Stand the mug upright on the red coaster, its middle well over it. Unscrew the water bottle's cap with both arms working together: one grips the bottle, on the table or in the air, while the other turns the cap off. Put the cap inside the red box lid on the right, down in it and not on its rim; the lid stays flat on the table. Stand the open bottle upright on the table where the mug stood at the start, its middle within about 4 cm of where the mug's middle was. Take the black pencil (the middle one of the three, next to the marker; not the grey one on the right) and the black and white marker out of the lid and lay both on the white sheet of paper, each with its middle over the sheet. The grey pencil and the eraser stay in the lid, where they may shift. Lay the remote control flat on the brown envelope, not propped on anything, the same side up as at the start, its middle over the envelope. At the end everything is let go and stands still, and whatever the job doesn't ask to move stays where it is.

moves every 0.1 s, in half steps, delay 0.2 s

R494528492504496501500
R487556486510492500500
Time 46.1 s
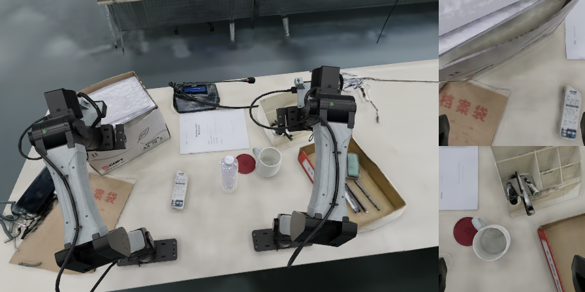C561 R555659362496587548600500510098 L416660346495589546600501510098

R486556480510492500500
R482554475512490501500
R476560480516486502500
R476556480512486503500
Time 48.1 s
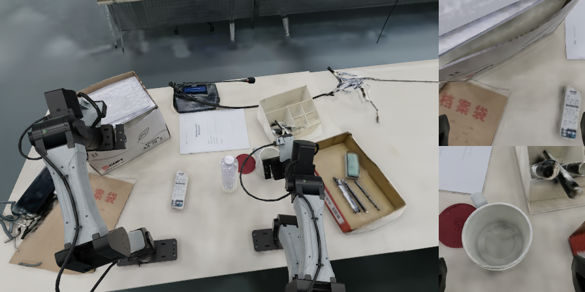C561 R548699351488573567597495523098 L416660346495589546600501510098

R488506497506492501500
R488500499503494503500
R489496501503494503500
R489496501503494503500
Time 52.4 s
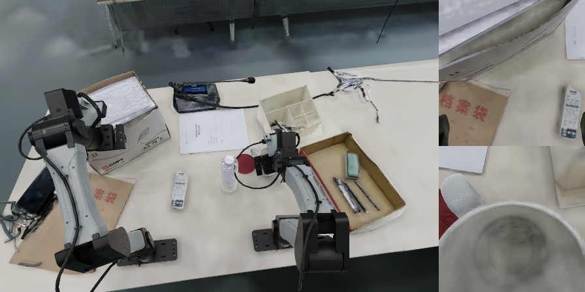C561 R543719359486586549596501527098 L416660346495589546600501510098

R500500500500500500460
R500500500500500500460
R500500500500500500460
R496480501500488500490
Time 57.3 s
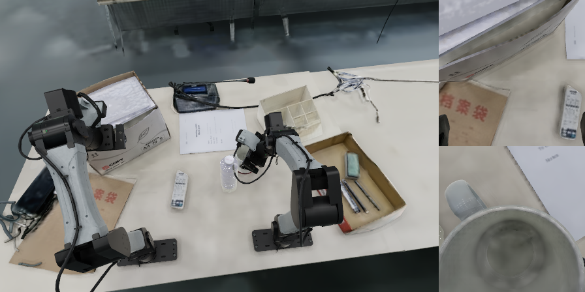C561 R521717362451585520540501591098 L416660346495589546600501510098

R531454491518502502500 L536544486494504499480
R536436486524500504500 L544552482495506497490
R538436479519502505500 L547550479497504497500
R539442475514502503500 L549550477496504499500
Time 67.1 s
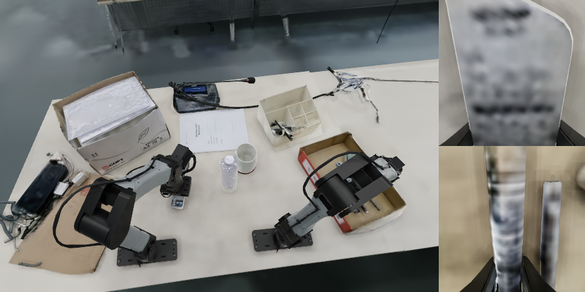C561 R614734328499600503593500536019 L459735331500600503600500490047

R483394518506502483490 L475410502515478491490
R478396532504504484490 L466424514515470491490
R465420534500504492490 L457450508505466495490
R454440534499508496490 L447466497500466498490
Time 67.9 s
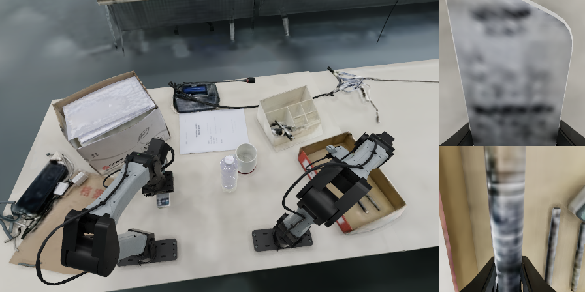C561 R601714336501600501592499540019 L445720328500600504599499516047

R438460540503510497490 L427480494504472499490
R438464540503512497490 L426482492504474501490
R436464542503512497490 L424482491504476501490
R436466542503512497490 L424482491503476503490
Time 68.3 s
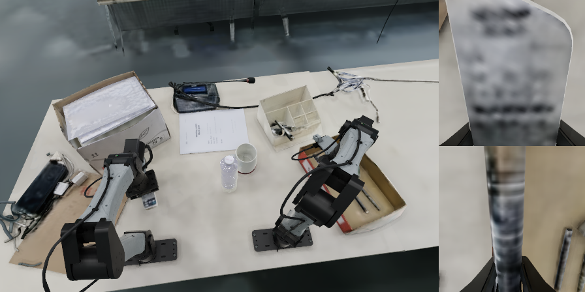C561 R590709343500600498591501541019 L432718326499600502593500537047

R436468542504512499490 L422484491505476503490
R434472541502512499490 L420486490505476503490
R432476541502510500490 L418488488503476503490
R432480543501510502490 L418492488501476502490
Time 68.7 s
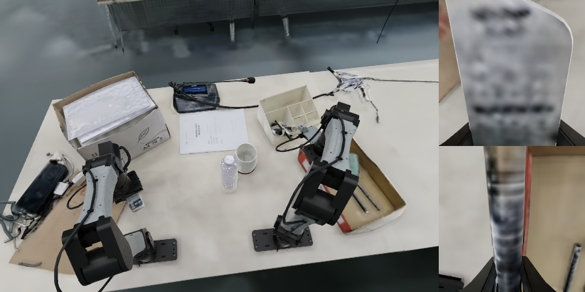C561 R578705350501600498591500541019 L419717323499600502584500554047

R432486541500512502490 L419496486500476502490
R430486542501512502490 L419498484501476504490
R428486542501512504490 L419498486503476505490
R426486541501512504490 L417500487503476505490
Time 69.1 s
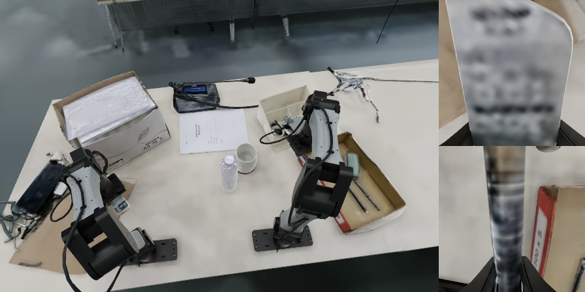C561 R566702357501600498591500541019 L406716319498600501573500568047

R426488541501512504490 L417502487503474505490
R424490541501510504490 L422514489501474502490
R423490543500510506490 L429522488501472502490
R424492541500510506490 L435528488502472500490
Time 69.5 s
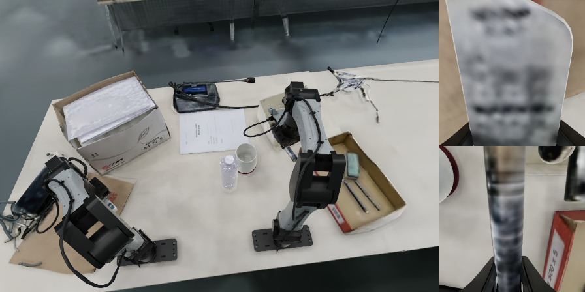C561 R553700364501600498591500541019 L393717316497600502561500580047

R422494540500510506490 L457534491502478500490
R420494540501510504490 L476542498502484500490
R422494540501510504490 L492548498500488500490
R422496538501510504490 L504552491497488495490
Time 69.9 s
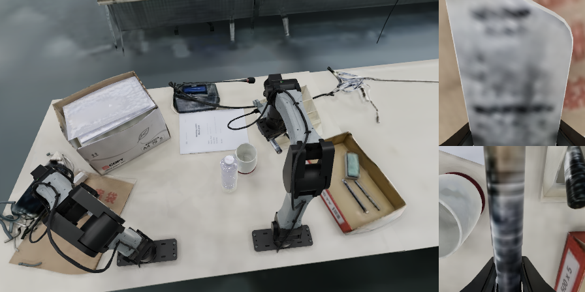C561 R540699371500600498591501541019 L383722314496600502550500587047

R422500538503510505490 L512550484496490493490
R422500538503510505490 L512542486498490493490
R423504536503510505490 L511534488497492495490
R423508536503510505490 L513530489497494495490
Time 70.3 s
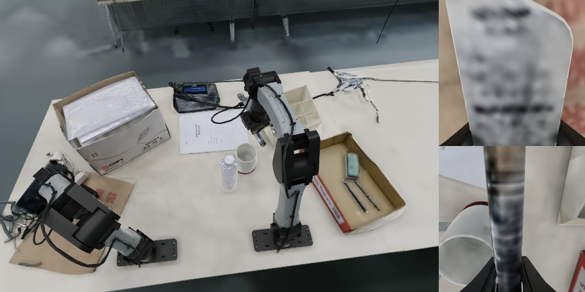C561 R527699378500600500592501540019 L381728314495600503546500589047

R425512537501508504490 L513528491497496495490
R425518535501508504490 L513524491497496495490
R425526535503508505490 L513520491497496495490
R428528532503508505490 L510516492
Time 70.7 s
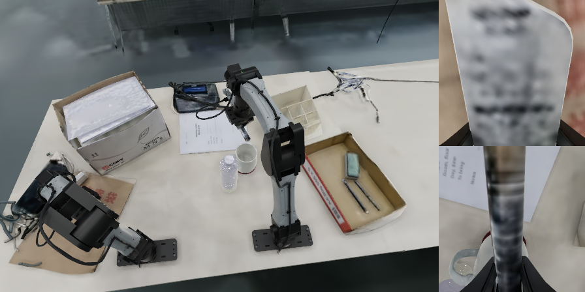C561 R514700385499600502592500539019 L381730314496600503545500589047

R430538532503506503490 L510516492
R434546535505506503490 L510516492
R438552532504506501490 L510512492
R449560524502506499490 L505506495
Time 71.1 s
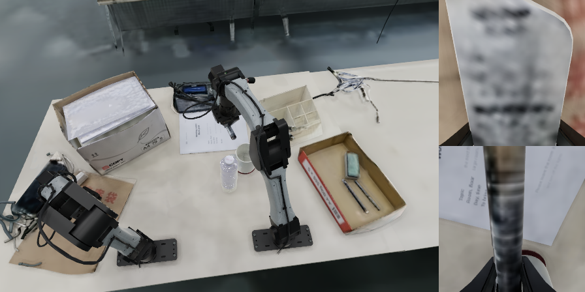C561 R502706390498600503592501539019 L382731314496600502545500589047

R455568524502506499490
R464568520502506499490
R480548514501506496490
R495546505501506496490
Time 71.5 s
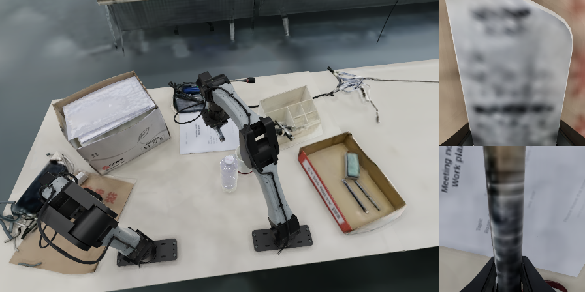C561 R492716394497600504592501538019 L383732313497600501544500590047

R501544502
R507550498499504496490
R511546490495502495490
R508538494497502495490
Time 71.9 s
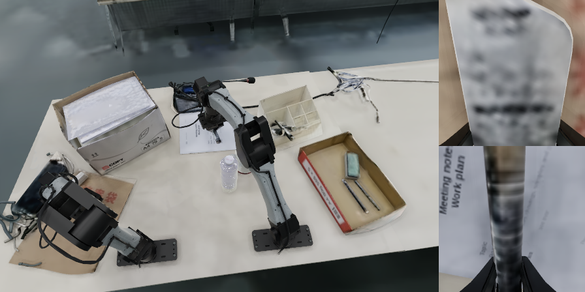C561 R490723396497600506593501537019 L383733313497600501544500590047

R506538491495502495490
R506538491495502495490
R506540491495502495490
R509536490495502495490
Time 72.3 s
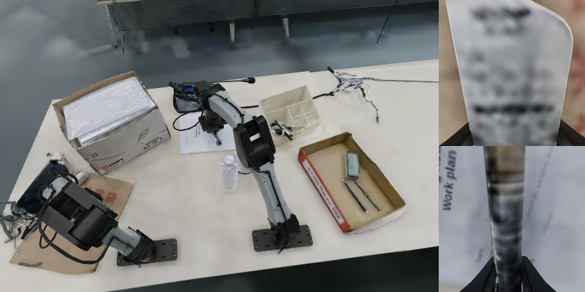C561 R490727395497600506593500537019 L383733313497600501544500590047

R511536490497502495490
R511536490497502495490
R511528490497502495490
R508520492
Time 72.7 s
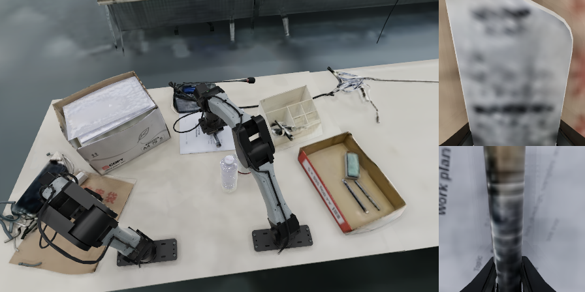C561 R490730395498600505593500537019 L383733313497600501544500590047

R508516494
R508514494
R508514494
R508514494
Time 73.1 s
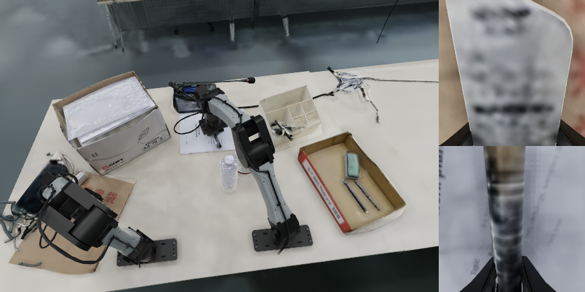C561 R490732395498600505593500537019 L383733313497600501544500590047

R505510495
R505506497
hold
hold
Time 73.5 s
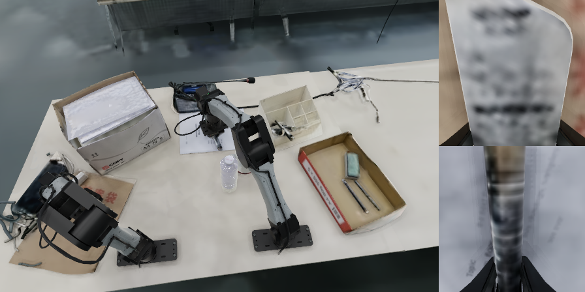C561 R491733394499600504593499536019 L383733313497600501544500590047

hold
hold
hold
R500498502500500500520 L500500500500500500525
R500498502500500500520 L500500500500500500525
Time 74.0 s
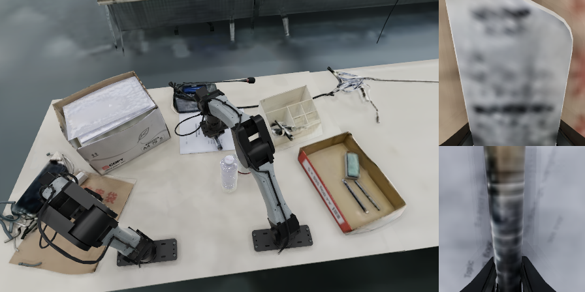C561 R491733394500600504593499536019 L383733313497600501544500590047

R500498502500500500516 L500500500500500500521
R500498502
hold
hold
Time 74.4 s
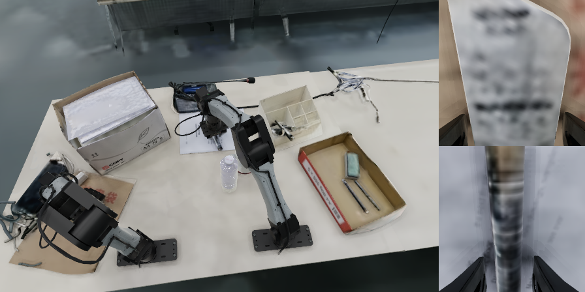C561 R491733394500600504593499536038 L383733313497600501544500590071

hold
R502458500505500503500 L500458502507504512500
R502416500512500509500 L501418502517506525500
R522384495516498512495 L520396509523514532527
R542356490517496515495 L541402516525524533527
R559372478513494514500 L563434520520530526513
R574406475508494510500 L575456523518532519500
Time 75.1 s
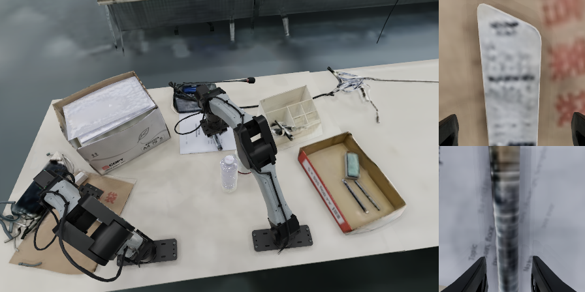C561 R492726393498600506593499536035 L383721313484598511545498589091

R571440470502492509500 L573468520515528514500
R570456466500490506500 L578476519516526512500
R571456462500490508500 L580480520517526513500
R569454464502490509500 L578482517516522510500
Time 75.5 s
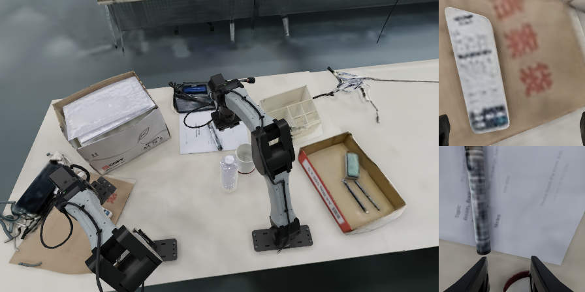C561 R504712390496599510593500536033 L394712317474594524559495580098

R571454464502490509500 L576484517516520510500
R572460458502490507500 L575488514517520508500
R568466459502490507500 L570492509515516508500
R570472458502490507500 L565494506517516508500
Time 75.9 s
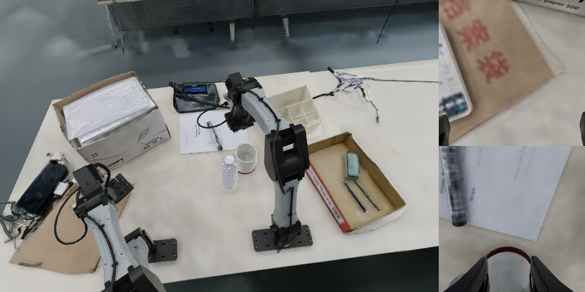C561 R516707385494599510593502537033 L408709322474588539573491568098

R571476456502490507500 L565494504517516508500
R569478455503490505500 L557494502515514508500
R569482455503490505500 L555494503517514506500
R569486453503490505500 L551496502517512506500
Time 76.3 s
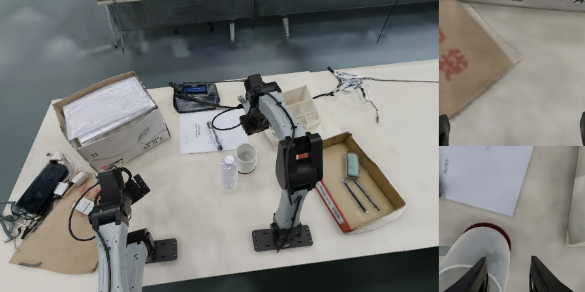C561 R529705380493599509593503537033 L421707324478582553583487554098

R567490453503490505500 L547496501517512506500
R567492453503488505500 L544492505519510505500
R567494453505488505500 L544492505521512505500
R565496454505488503500 L544490507524510504500
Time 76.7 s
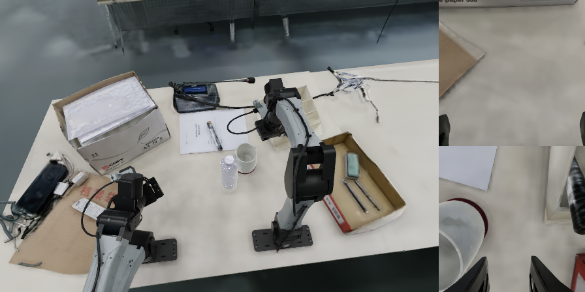C561 R541704374494599509593503537033 L433707325486576563590484540098

R563498454505488503500 L542490506526510504500
R563500454505488503500 L542488506526510504500
R562500458508488502500 L540488506526510502500
R562502458508488502500 L540486506528510503500
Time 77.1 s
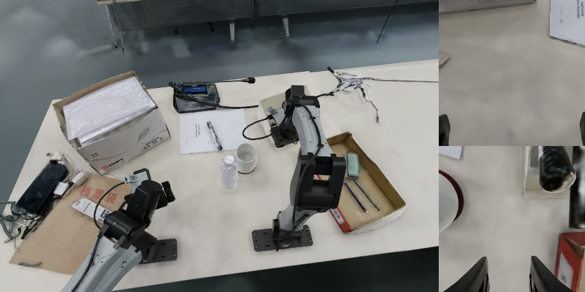C561 R554704367494599509593502538033 L443706326495569572595481524098

R562502458508488502500 L542486504528510503500
R560504457508488502500 L540486504528510503500
R560506457510488500500 L543486502528508505500
R560506457510488500500 L546490499529510507500
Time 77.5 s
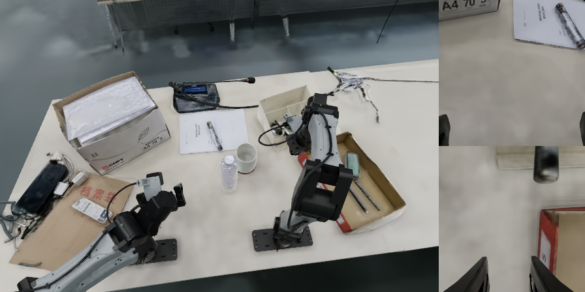C561 R566705360495599509593502538033 L454705326506560580597478509098

R556506458508488500500 L544490498529508507500
R558508459508488500500 L544488497531508508500
R558510459511486499500 L547486493533508508500
R556508458511488499500 L545486493531510508500
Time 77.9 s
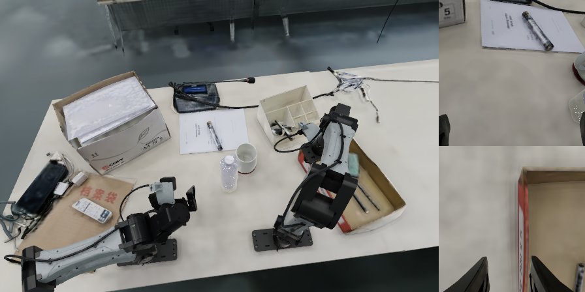C561 R578707353496599510593500537033 L465704325516549586597477495098

R556508458511486499500 L548486489533508508500
R558508459511486499500 L553484486534510511500
R555510460511486499500 L551488484535510517500
R553514460511486499500 L551488484536508519500
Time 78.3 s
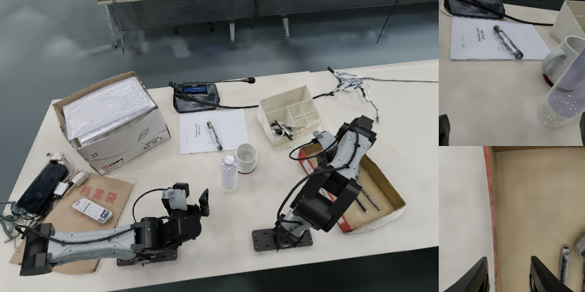C561 R590709346498599512593498537033 L477702323525536590596476482098

R553520460509488498500 L555488485537506524500
R551522461508488500500 L553490484536506528500
R551524459508488500500 L549496502535502533500
R553522462508488500500 L547496520536500536500
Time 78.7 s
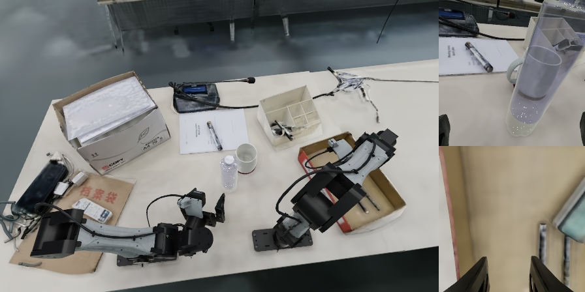C561 R602710339501599516592493537033 L491700320532521592594478472098

R550520465509488498500 L543508527534498544500
R532512479509488498500 L523518522525498549500
R528504486511488499500 L510516511516500543500
R527502490511490497500 L506500501508502525500
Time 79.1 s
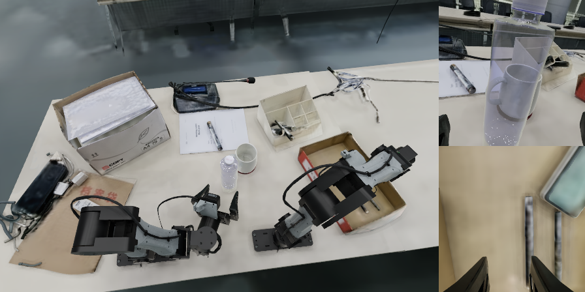C561 R612714332502599516592492538033 L500699323532507595594486469098

R533502490511492497500 L506498500505502514500
R531498493511492497500 L504498499502502509500
R528496497511492497500 L504498499500500506500
R523494499512492495500 L504498499
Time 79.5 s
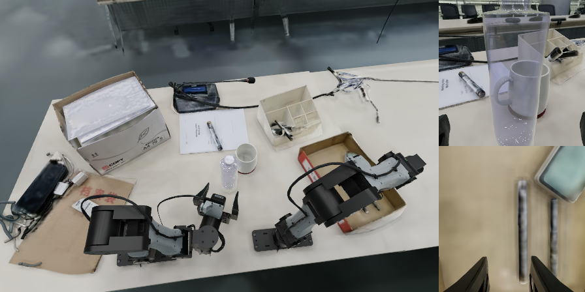C561 R616716328502598518592492539033 L500700324531506595595499469098

R522492501512494495500 L506492500
R520492501509494496500 L506490500
R522494501509496496500 L506490500
R520494501509496496500 L504492499
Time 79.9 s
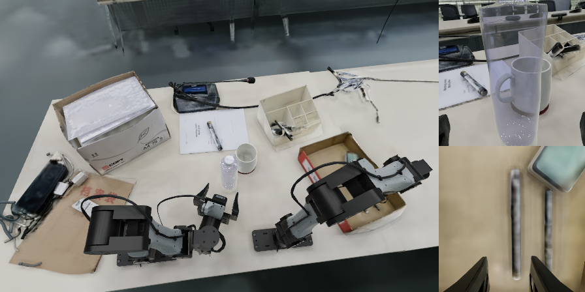C561 R619717326502598519591490540033 L500701324531507595595503469098

R514492503509496496500 L502494499
R511490507509496496500
R508490508509496496500
R508490508509496496500
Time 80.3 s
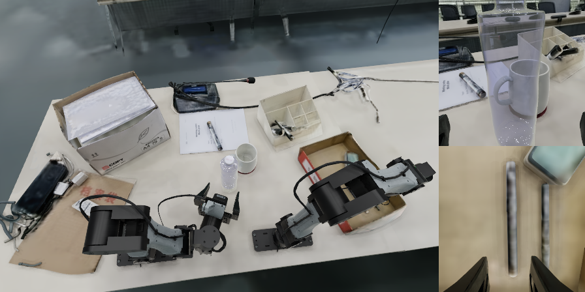C561 R620717325502598519591490541033 L501700324531507595595502469098

R508490508509496498500
R506492508507498498500
R505494505
hold
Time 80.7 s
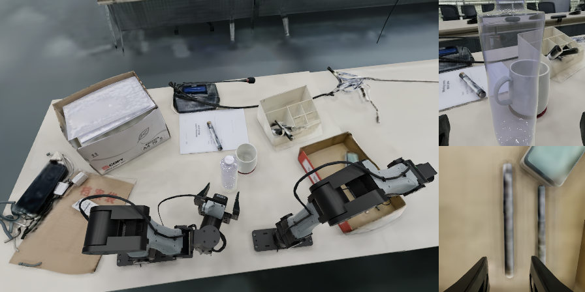C561 R621716326503598521590488541033 L501700324531507595595502469098

hold
hold
hold
R500522506493500502500
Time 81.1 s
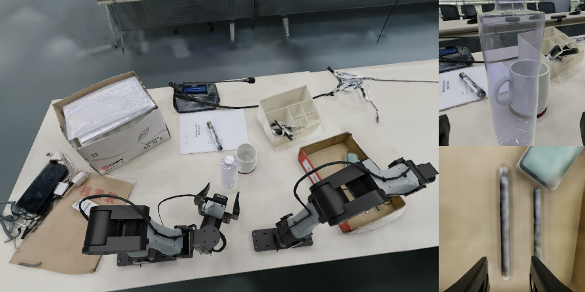C561 R622716326503597523590487542033 L501700324531507595595502469098

R501544511484500504500
R500562510477502509500
R497564505475504510500
R500550500478506505500
R501540496481506503500
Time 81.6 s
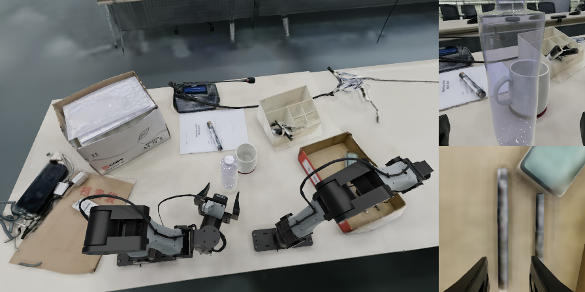C561 R622722328501598519590491544033 L501700324531507595595502469098

R499534496483506502500
R499532496483506502500
R497530495485504502500
R495528495485504502500
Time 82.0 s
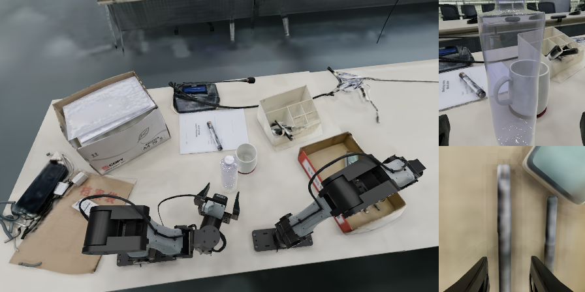C561 R623728329499599512590496543033 L501700324531507595595502469098

R497526495487504503500
R497520495489504501500
R497520495489504501500
R497520497489504501500
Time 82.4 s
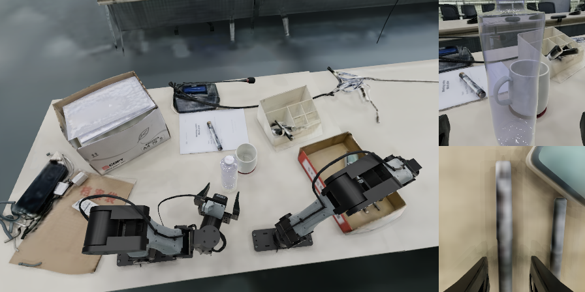C561 R622731328498600508590499543033 L501700324531507595595502469098

R495518497489502501500
R497514497489502501500
R497508497492502500500
R497508497492502500500
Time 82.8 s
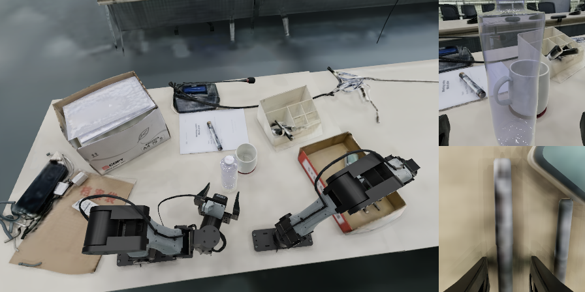C561 R622733328497600506591500542033 L501700324531507595595502469098

R497506497494502500500
R497506497494502500500
R497506497
R499504498
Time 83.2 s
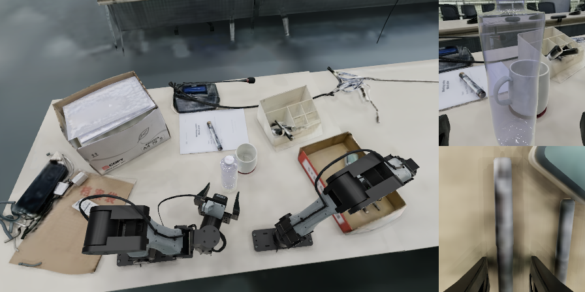C561 R622733328497600505591501542033 L501700324531507595595502469098

hold
hold
hold
hold
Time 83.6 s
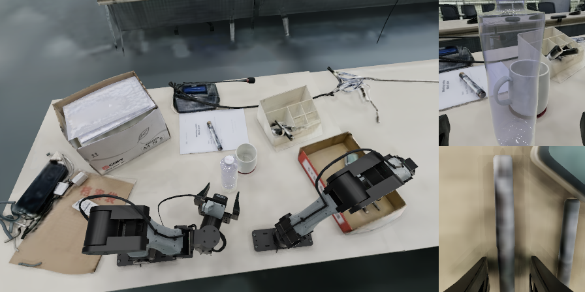C561 R622734328497600503591501541033 L501700324531507595595502469098

hold
R500500500500500500467
R500500502500500500467
R500500500500500500490
R500500500500500500490
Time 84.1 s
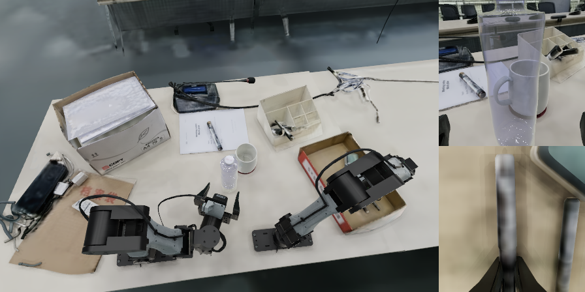C561 R622734328497600503591501541011 L501700324531507595595502469098

R500500500500500500490
R494472492503500495490 L504502516
R488444483505498489490 L509502531
R483426477508498485490 L514504536
R466418489507496487490 L518512537500504506500
R449430498503494497490 L519514538502506507500
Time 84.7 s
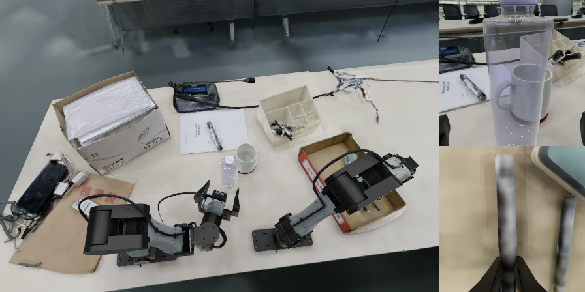C561 R622730328500600504591499541011 L501699327529506595596499471098

R441444504501494502490 L519514538502506509500
R437454521501492502490 L520516536501506511500
R436454534504494501490 L521512538500504508500
R437458538 L520512536500504506500
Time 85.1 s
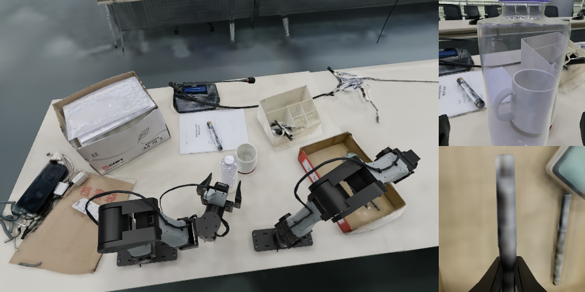C561 R615719328501600505590497544011 L503699333529506595596498471098

R435460539506498501490 L516512527500504506500
R432464541 L512514517500504506500
R434466541506500501490 L509512513500504506500
R433468545508500502490 L506510508500502506500
